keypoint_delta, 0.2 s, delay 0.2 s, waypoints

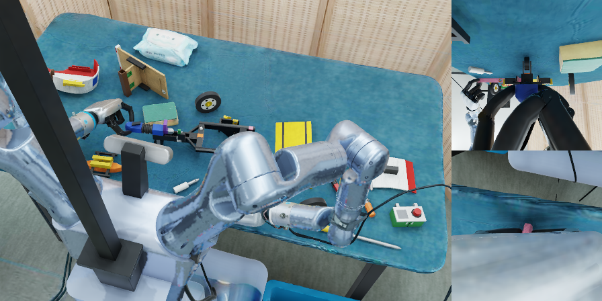R 59 1046 568, 9 96 26, -99 6 11, 9, tips -4 101 105, -24 109 136, -25 80 84, -39 82 69, -57 80 62. L -258 987 809, 83 55 -7, 9 -1 100, 27, tips 26 93 114, 56 115 139, 46 80 85, 53 84 62, 67 80 48. Camera 1058, 1 80 59, 100 -1 0

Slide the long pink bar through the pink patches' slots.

R501500513492501501509500499t500500501i500500500 L500500500497500473502500528i500500500
